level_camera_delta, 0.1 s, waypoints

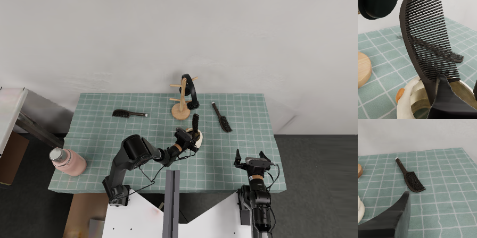R 329 889 295, 6 35 94, 100 3 -8, 100. L 91 976 421, 65 33 68, 74 -7 -67, 34. Camera 1099, 1 88 47, 100 -1 0

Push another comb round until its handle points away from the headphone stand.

R500500500 L458466461490499509501
